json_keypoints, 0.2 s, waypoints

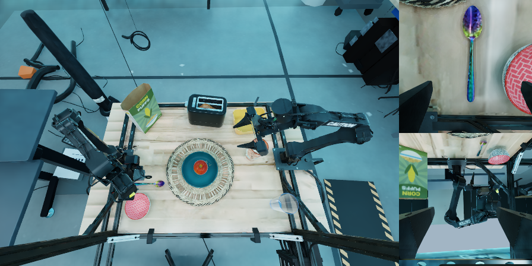R 0 -132 335, -9 86 -50, -100 -8 3, 79. L -130 309 144, 0 -17 -99, -100 -1 0, 79. Camera -264 18 933, 42 0 -91, -1 -100 -1
{"right": {"points": [10.8, -235.2, 395.2, 49.6, -127.6, 333.6, -49.4, -135.9, 336.9]}, "left": {"points": [-130.2, 329.1, 262.4, -178.8, 308.5, 143.9, -80.3, 309.6, 144.2]}}

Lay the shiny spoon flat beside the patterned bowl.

{"done": true}
